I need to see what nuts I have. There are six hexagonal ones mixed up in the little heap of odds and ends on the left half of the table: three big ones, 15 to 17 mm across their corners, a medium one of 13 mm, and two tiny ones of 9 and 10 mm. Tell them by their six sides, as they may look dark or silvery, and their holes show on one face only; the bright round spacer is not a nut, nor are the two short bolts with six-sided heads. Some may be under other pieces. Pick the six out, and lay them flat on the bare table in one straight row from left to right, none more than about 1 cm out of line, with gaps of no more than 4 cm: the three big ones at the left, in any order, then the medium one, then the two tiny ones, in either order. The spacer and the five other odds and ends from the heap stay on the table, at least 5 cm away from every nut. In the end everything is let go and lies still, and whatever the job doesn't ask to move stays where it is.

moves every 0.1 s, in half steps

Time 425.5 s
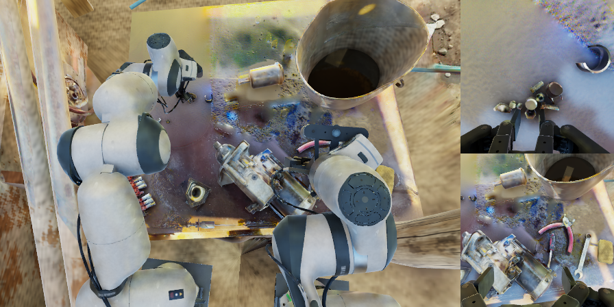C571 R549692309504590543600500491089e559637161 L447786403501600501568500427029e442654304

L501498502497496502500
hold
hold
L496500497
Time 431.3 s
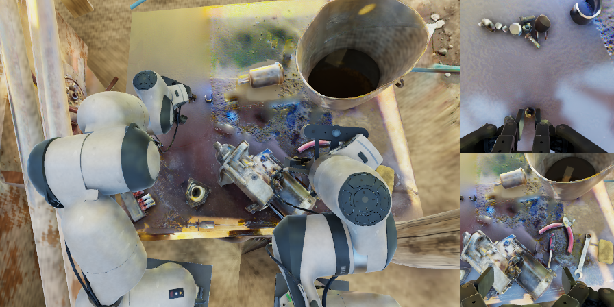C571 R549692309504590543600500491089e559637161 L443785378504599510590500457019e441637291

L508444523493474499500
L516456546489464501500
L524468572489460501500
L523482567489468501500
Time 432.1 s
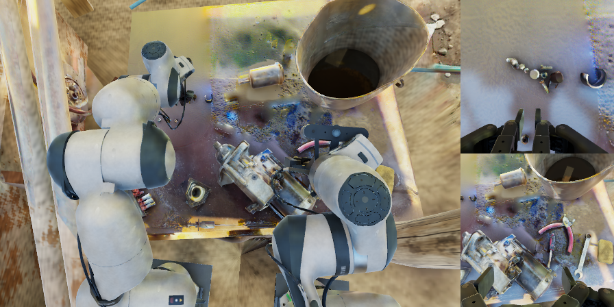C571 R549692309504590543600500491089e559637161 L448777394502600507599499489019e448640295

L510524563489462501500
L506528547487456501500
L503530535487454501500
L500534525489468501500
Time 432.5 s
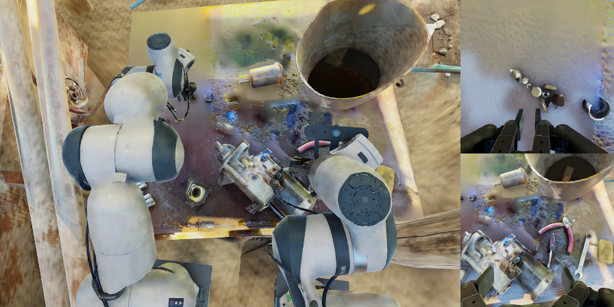C571 R549692309504590543600500491089e559637161 L449780400501600503600499510019e450647299

L497534520492482502500
L497532515492492502500
L497530511494496501500
L498522505494498501500
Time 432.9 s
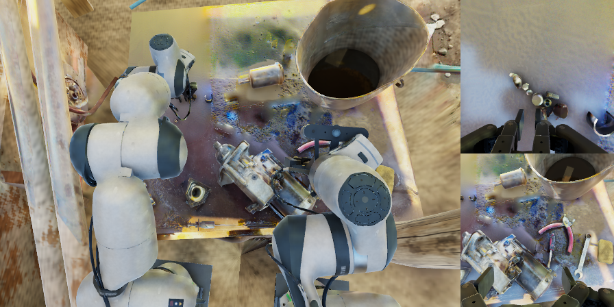C571 R549692309504590543600500491089e559637161 L449784401500600502599499515019e451650302

L497516499
L498510501
L497506504
L498504508
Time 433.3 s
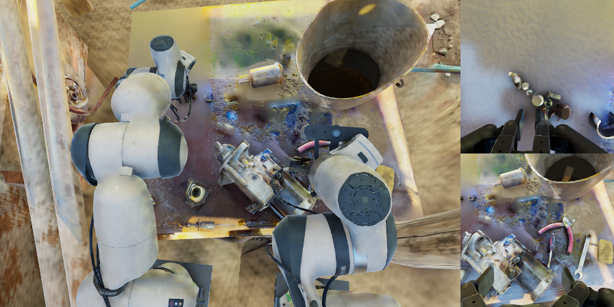C571 R549692309504590543600500491089e559637161 L449786400500600501599499515019e451651302

L496504514
L496504518
L496506523
L495506523
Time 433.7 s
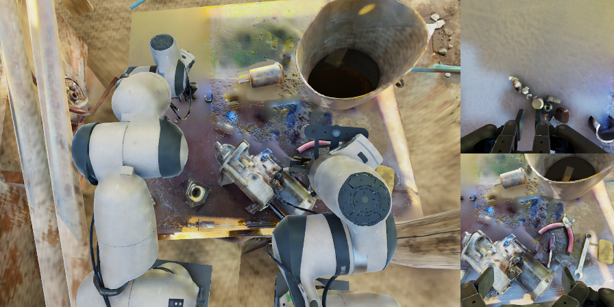C571 R549692309504590543600500491089e559637161 L449786402500600502599499515019e451652303

L495506523
L495506523
L495506523
L494506522
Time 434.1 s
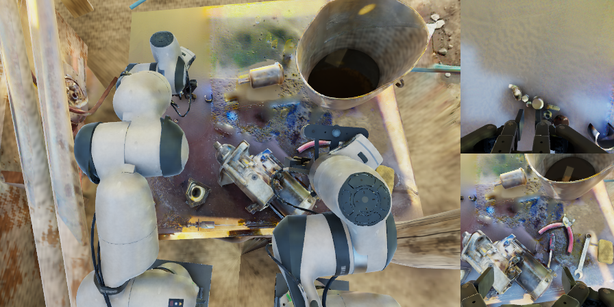C571 R549692309504590543600500491089e559637161 L449786405500600502599500515019e451654304

L494506522
L494506517
L495508512
L495508507
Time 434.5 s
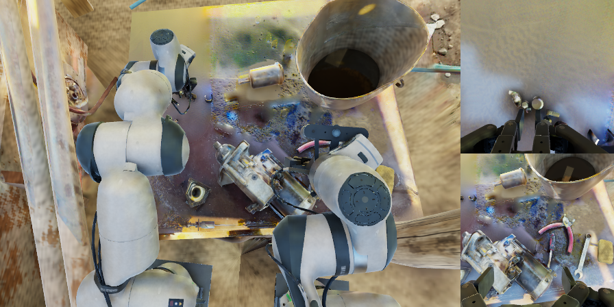C571 R549692309504590543600500491089e559637161 L448786407500600502599500515019e451656305

L496506505
L496506505
L496504505
L496504505
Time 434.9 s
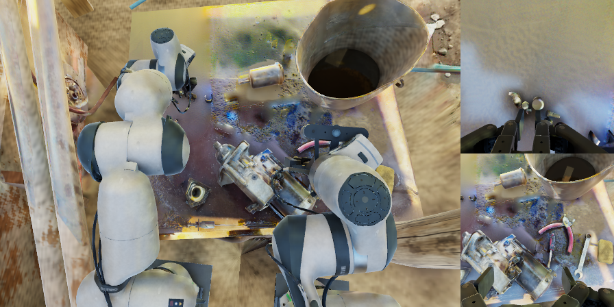C571 R549692309504590543600500491089e559637161 L448786407500600501599500515019e451656305

L497504504
hold
hold
hold
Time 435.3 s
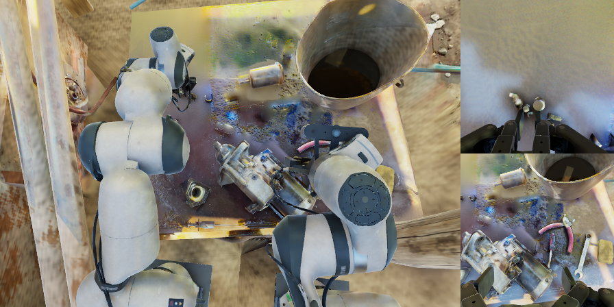C571 R549692309504590543600500491089e559637161 L448787407500600500599500515019e451658306

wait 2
L502498495
L502498492
L502498492500500500482
L502498492500500500482
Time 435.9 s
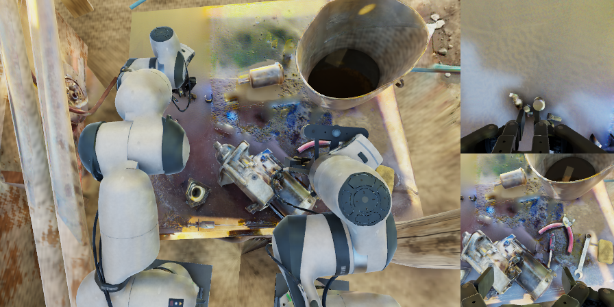C571 R549692309504590543600500491089e559637161 L448787408500600500599500515012e451658306

L502500492500500500484
L502500492500500500493
L502498492500500500493
L503498494500500500493
L503498494
L503498494
L503498494
L503498494
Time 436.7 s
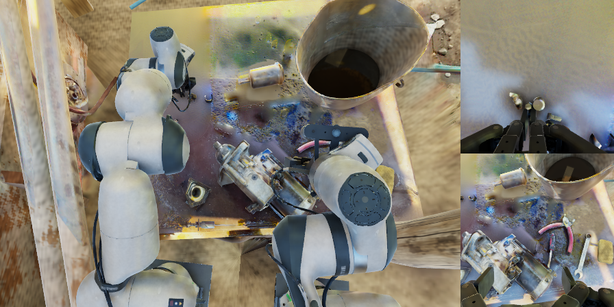C571 R549692309504590543600500491089e559637161 L448787407500600500599500515007e451658306

L502498495
L502498495
hold
hold
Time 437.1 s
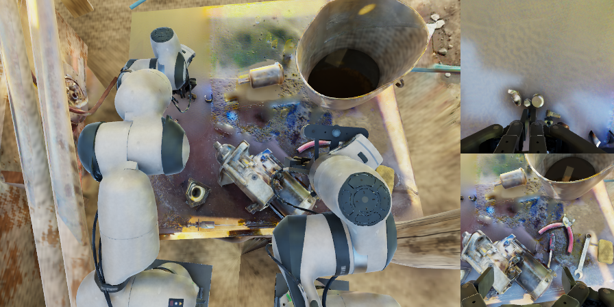C571 R549692309504590543600500491089e559637161 L448787406500600499599500515007e451657305

hold
L497498504
L496498505
L496500505
L496500505
L497498504
L497498504
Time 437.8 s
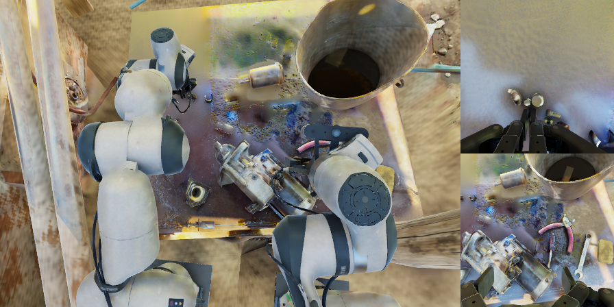C571 R549692309504590543600500491089e559637161 L448787406500600499599500515007e451657305

L497498504
L497500504
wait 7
L499492503
L499486503
L499470503
L500458500
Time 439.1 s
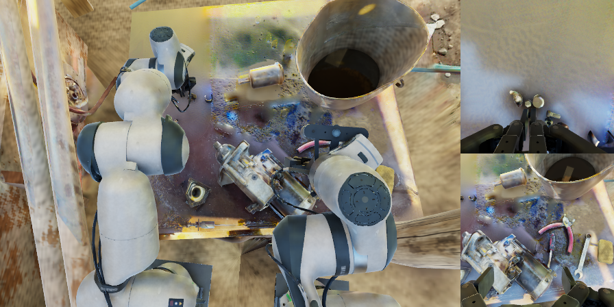C571 R549692309504590543600500491089e559637161 L448785407500600501599500516007e451656305

L500450496
L500450491
L507462476498498501493
L513476461501494502494
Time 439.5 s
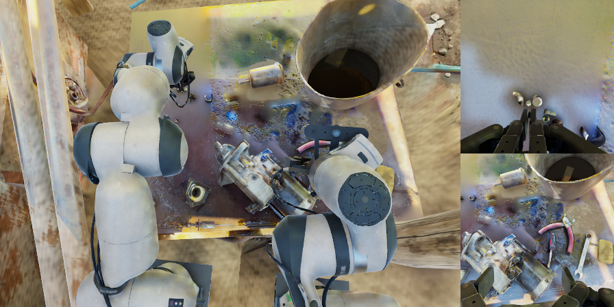C571 R549692309504590543600500491089e559637161 L448778409500600503599499516007e451653303

L529488436502492503494
L540494419505492504493
L550496404506492503494
L552494396506492503493
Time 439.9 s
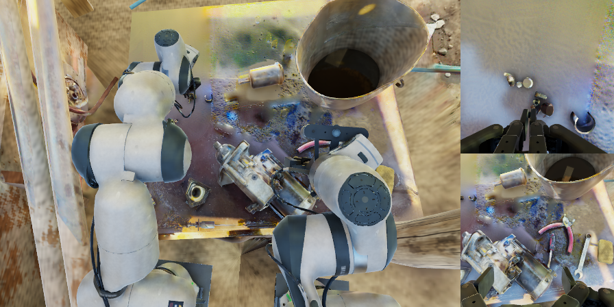C571 R549692309504590543600500491089e559637161 L454779401499600506598500520007e454647299

L542490403504492503494
L540488403504492503493
L540486403506492503493
L534486413506494503494
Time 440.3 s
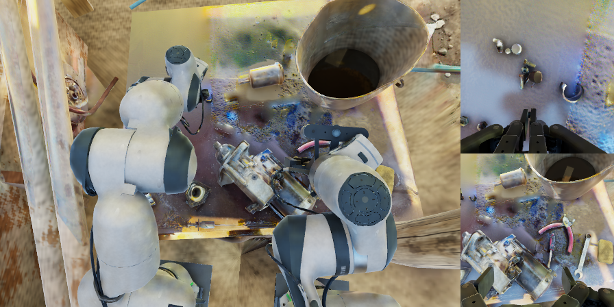C571 R549692309504590543600500491089e559637161 L462779390498600508597500524007e458639293

L537488411506494503494
L536488416506492503494
L526490431506494503494
L521494443508492502493
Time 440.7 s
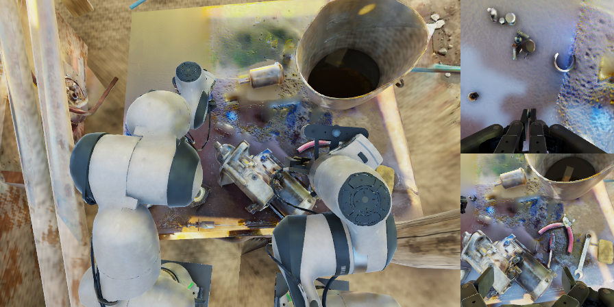C571 R549692309504590543600500491089e559637161 L468779380497599511596500527007e461635287

L515500453508492502493
L507508467508490502493
L501512477508490502494
L498516488508492502494
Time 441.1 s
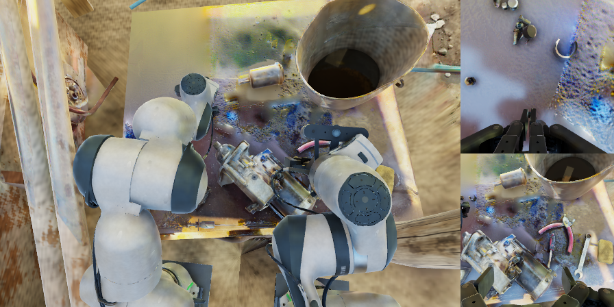C571 R549692309504590543600500491089e559637161 L469781375495599515595500531007e463633286

L496516493505496502494
L496518497
L498520501
L497524504
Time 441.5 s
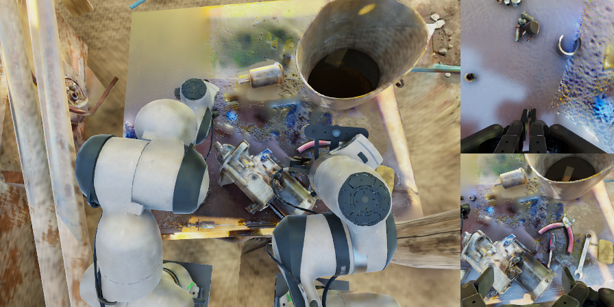C571 R549692309504590543600500491089e559637161 L469782374495599516595500532007e464633286

L497522504
L499522503
L500520504
L501516506
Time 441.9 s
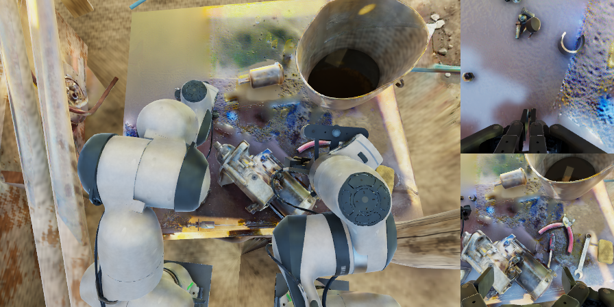C571 R549692309504590543600500491089e559637161 L469784374495599516595500532007e464635287

L501512506
L501510506
L502508508
L502508508
L501508506
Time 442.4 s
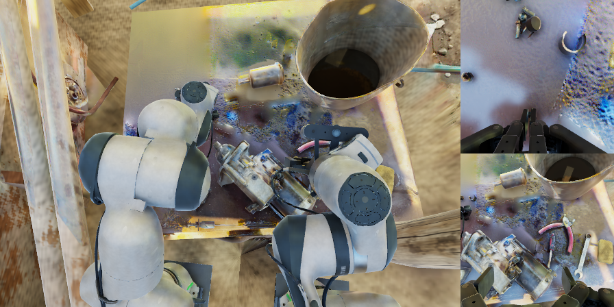C571 R549692309504590543600500491089e559637161 L469785374495599516595500532007e464635287

L501506506
L501504506
L503502505
L502500503
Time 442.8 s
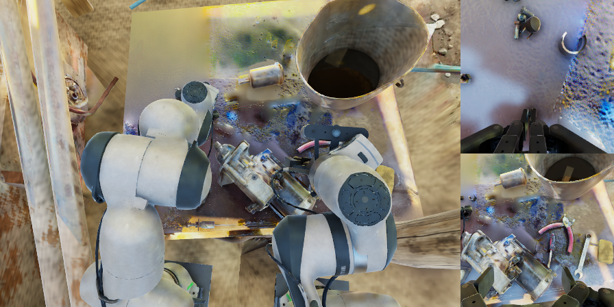C571 R549692309504590543600500491089e559637161 L469786375494598517595500533007e465636288

hold
hold
hold
hold
L499498498500500500515
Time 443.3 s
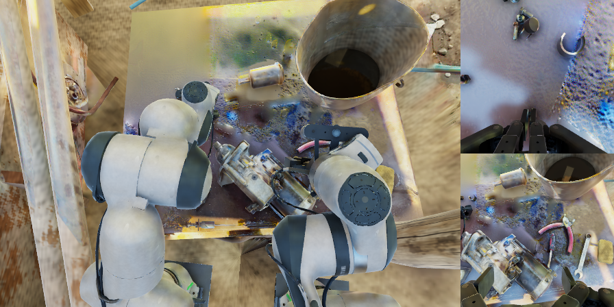C571 R549692309504590543600500491089e559637161 L469786375494598517595500532007e465636288

L499498498500500500515
L499498498500500500514
hold
L499476498
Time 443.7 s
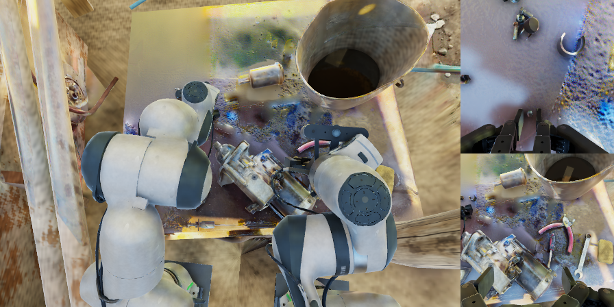C571 R549692309504590543600500491089e559637161 L469786375494598517595500532021e465636288

L499456498
L492444507496506500500
L484438513493514499500
L466450530488520500500
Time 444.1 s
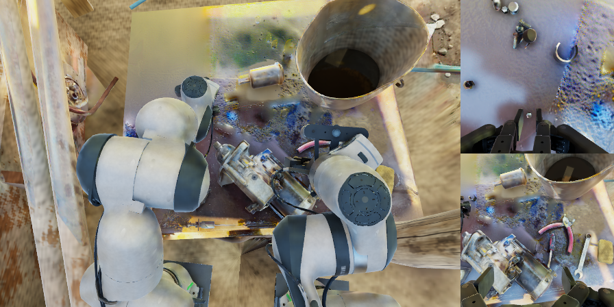C571 R549692309504590543600500491089e559637161 L469781377495598517595500530021e463634287

L451466548487526498500
L442480560486526499500
L440492570487526498500
L454502565487522498500
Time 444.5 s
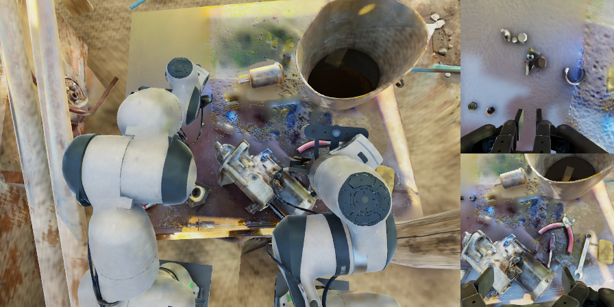C571 R549692309504590543600500491089e559637161 L459776386495599513598502521021e458635289

L458510569489524497500
L460514572488524495500
L466514567488522495500
L462514571488524495500
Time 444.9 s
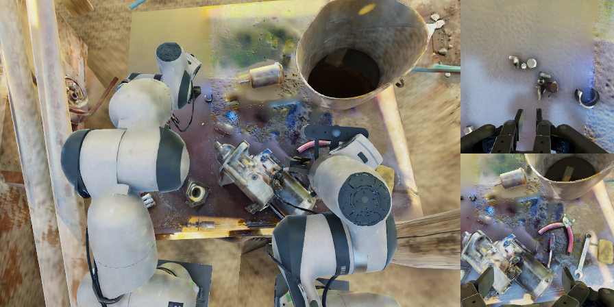C571 R549692309504590543600500491089e559637161 L452776395496599510599503512021e453640294

L461512574487526493500
L467518564485528494500
L475522555484528493500
L491530537484530493500
